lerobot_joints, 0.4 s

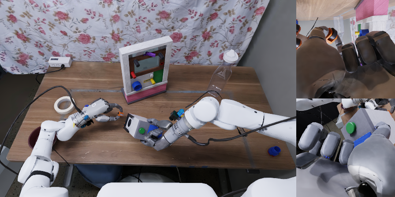R joints 25 -73 -91 -142 -155 8 -51, 355 20 254, 52 81 -27, 78 -31 55, 69, tips -48 -130 235, -47 -217 236, -13 -144 135, 8 -147 132, 29 -154 129. L joints 30 34 19 -41 73 -76 47, 507 150 124, 16 -76 -63, 79 -28 55, 17, tips -57 152 223, -57 177 223, -25 147 126, -5 153 128, 13 161 121. Camera -9 17 968, 59 -1 -81, 1 -100 2
{"right_j1.pos": 25.1, "right_j2.pos": -73.3, "right_j3.pos": -91.3, "right_j4.pos": -141.7, "right_j5.pos": -155.0, "right_j6.pos": 8.5, "right_j7.pos": -51.5, "right_grip.pos": 74, "right_thumb_x.pos": -48.3, "right_thumb_y.pos": -129.6, "right_thumb_z.pos": 235.0, "right_index_x.pos": -47.4, "right_index_y.pos": -216.7, "right_index_z.pos": 235.6, "right_middle_x.pos": -12.7, "right_middle_y.pos": -143.5, "right_middle_z.pos": 134.6, "right_ring_x.pos": 7.8, "right_ring_y.pos": -147.0, "right_ring_z.pos": 131.7, "right_little_x.pos": 28.6, "right_little_y.pos": -153.7, "right_little_z.pos": 128.9, "left_j1.pos": 29.8, "left_j2.pos": 34.2, "left_j3.pos": 19.3, "left_j4.pos": -41.3, "left_j5.pos": 73.5, "left_j6.pos": -76.2, "left_j7.pos": 47.5, "left_grip.pos": 17, "left_thumb_x.pos": -56.6, "left_thumb_y.pos": 151.9, "left_thumb_z.pos": 222.8, "left_index_x.pos": -57.1, "left_index_y.pos": 177.2, "left_index_z.pos": 223.4, "left_middle_x.pos": -24.9, "left_middle_y.pos": 147.3, "left_middle_z.pos": 126.0, "left_ring_x.pos": -5.1, "left_ring_y.pos": 153.5, "left_ring_z.pos": 128.1, "left_little_x.pos": 12.8, "left_little_y.pos": 160.8, "left_little_z.pos": 120.5}

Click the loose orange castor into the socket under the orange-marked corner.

{"right_j1.pos": 27.9, "right_j2.pos": -73.1, "right_j3.pos": -94.7, "right_j4.pos": -141.5, "right_j5.pos": -154.7, "right_j6.pos": 7.9, "right_j7.pos": -50.4, "right_grip.pos": 29, "right_thumb_x.pos": -48.6, "right_thumb_y.pos": -129.0, "right_thumb_z.pos": 235.0, "right_index_x.pos": -47.4, "right_index_y.pos": -216.5, "right_index_z.pos": 235.6, "right_middle_x.pos": -12.7, "right_middle_y.pos": -143.6, "right_middle_z.pos": 134.5, "right_ring_x.pos": 7.8, "right_ring_y.pos": -147.0, "right_ring_z.pos": 131.7, "right_little_x.pos": 28.6, "right_little_y.pos": -153.7, "right_little_z.pos": 128.9, "left_j1.pos": 20.8, "left_j2.pos": 33.4, "left_j3.pos": 33.8, "left_j4.pos": -32.0, "left_j5.pos": 79.7, "left_j6.pos": -74.3, "left_j7.pos": 63.8, "left_grip.pos": 0, "left_thumb_x.pos": -56.6, "left_thumb_y.pos": 151.9, "left_thumb_z.pos": 222.8, "left_index_x.pos": -57.0, "left_index_y.pos": 177.1, "left_index_z.pos": 223.4, "left_middle_x.pos": -24.9, "left_middle_y.pos": 147.3, "left_middle_z.pos": 126.0, "left_ring_x.pos": -5.1, "left_ring_y.pos": 153.5, "left_ring_z.pos": 128.1, "left_little_x.pos": 12.8, "left_little_y.pos": 160.8, "left_little_z.pos": 120.5}
